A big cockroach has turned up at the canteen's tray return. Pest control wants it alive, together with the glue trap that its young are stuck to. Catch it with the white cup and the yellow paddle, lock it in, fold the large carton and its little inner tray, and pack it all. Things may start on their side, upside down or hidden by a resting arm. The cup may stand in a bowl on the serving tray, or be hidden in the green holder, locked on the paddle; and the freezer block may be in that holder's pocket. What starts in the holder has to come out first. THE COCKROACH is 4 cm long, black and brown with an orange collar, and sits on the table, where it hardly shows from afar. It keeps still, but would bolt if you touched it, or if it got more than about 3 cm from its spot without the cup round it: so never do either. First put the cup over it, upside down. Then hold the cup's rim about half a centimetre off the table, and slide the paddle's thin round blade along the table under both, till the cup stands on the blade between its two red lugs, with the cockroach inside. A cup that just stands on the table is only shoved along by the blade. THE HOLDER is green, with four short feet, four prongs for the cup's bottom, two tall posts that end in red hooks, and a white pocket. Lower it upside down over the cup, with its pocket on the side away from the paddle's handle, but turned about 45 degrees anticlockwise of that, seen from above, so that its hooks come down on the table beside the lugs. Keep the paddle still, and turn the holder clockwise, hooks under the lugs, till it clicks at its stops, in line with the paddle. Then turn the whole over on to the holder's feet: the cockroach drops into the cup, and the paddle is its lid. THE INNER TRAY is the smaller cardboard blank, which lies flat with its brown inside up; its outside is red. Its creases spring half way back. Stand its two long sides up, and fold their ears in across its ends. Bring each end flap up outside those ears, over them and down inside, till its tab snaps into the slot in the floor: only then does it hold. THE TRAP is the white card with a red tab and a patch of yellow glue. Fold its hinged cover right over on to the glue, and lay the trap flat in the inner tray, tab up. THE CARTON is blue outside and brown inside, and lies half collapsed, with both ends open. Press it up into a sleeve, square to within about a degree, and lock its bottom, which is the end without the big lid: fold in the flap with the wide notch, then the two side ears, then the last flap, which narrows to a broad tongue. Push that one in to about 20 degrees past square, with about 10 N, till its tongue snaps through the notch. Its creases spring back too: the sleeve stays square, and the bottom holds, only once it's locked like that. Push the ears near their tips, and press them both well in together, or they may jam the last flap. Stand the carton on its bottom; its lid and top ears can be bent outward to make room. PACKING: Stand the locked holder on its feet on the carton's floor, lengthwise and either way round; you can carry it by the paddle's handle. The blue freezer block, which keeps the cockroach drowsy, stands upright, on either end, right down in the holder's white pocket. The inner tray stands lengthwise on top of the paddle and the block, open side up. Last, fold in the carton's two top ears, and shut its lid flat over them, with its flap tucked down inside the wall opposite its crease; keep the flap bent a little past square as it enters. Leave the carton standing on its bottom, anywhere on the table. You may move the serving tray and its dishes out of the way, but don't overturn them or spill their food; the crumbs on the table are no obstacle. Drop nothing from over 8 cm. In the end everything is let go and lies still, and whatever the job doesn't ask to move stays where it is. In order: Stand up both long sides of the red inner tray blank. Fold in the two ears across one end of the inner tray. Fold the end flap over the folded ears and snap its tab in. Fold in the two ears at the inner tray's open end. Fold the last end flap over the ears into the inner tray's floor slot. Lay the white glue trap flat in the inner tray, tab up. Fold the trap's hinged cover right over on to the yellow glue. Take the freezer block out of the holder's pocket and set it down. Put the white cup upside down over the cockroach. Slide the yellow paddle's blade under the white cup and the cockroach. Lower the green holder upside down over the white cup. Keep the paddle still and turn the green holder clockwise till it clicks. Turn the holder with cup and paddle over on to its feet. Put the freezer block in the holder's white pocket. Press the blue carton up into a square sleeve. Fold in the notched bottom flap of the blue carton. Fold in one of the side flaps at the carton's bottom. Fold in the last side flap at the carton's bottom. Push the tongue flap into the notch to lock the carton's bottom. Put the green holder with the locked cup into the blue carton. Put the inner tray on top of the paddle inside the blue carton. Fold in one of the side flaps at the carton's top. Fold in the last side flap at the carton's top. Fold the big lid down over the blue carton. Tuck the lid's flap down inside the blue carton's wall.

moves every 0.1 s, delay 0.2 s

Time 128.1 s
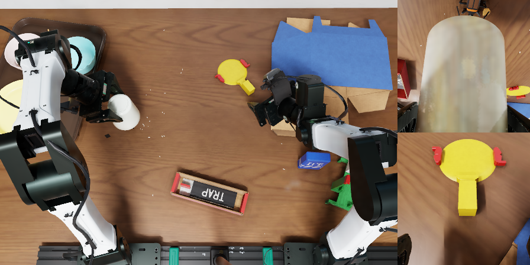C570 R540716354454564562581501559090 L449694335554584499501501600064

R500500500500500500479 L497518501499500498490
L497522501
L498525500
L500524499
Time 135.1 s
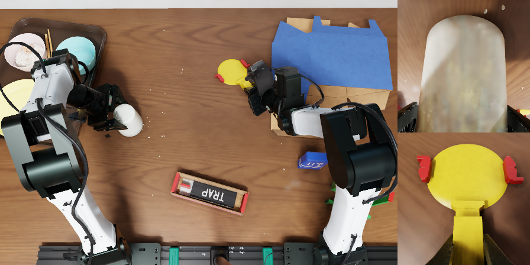C570 R532725365455564563582500558020 L447713337556583499500501600064

R463464481503473501490 L500495500
R444471474504460501490 L499495501
R434478469505453503490 L499495503
R431481468506450504490 L499496504
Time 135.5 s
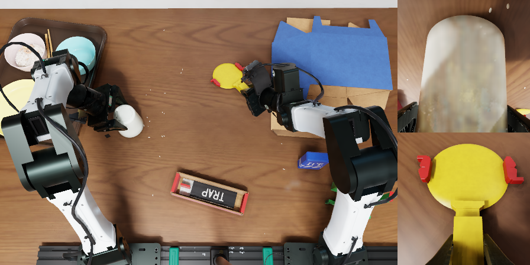C570 R527723361450569553574503567020 L448713337556583498500502600064

R433489465505448504490 L499496504
R435497462504448504490 L499496504
R436497462505448506490 L499496504
R449493472506458507490 L499496504
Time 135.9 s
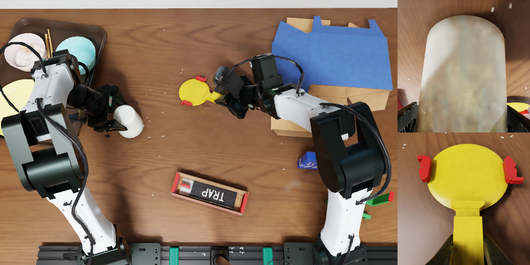C570 R505721351430570517530507595020 L448713336556583498500502600064

R464491482508469507490 L498496504
R482490490507481507490 L498496504
R492492494504489506490 L499496504
R497494495501494505490 L499496504
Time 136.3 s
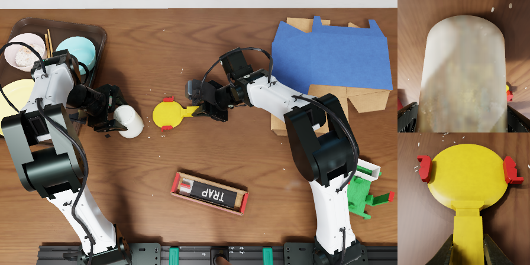C570 R492721344427569495498504600020 L448713336556583498500502600064

R498495494499495504490 L499496504
R499495494499496504490 L498496504
R499495495499496504490 L498496504
R499495495498497504490 L499496504
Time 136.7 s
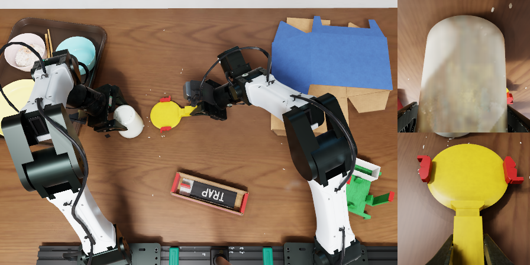C570 R491721344427568494493501600020 L448713336556583498500502600064

R499495495498497504490 L499496504
R499495495498497504490 L498496504
R499495495498497504490 L498496504
R499495495498497504490 L498496504
R499496495498497504490 L499496504
R499496495498497504490 L499496504
R499496495498497503490 L499496503
R499495495498497503490 L498496503
